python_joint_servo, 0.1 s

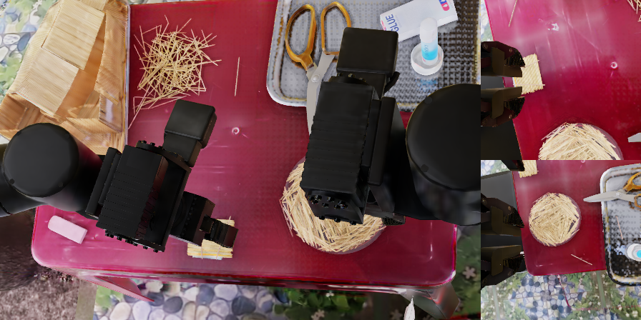R joints -59 -56 77 -129 -153 11 -88, 295 -138 163, 0 0 -100, -14 -99 0, 15. L joints -56 41 -89 -110 136 30 76, 280 83 48, 0 0 -100, -24 -97 0, 15. Camera 151 -197 875, 26 27 -93, 8 -96 -26
right.servo_j([-1.027, -0.975, 1.351, -2.245, -2.675, 0.188, -1.529])
right.gripper.move(0.015)
left.servo_j([-0.985, 0.713, -1.556, -1.922, 2.369, 0.520, 1.321])
left.gripper.move(0.015)

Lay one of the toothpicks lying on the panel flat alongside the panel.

right.gripper.move(0.014)
left.servo_j([-0.981, 0.694, -1.565, -1.894, 2.352, 0.524, 1.307])
left.gripper.move(0.014)
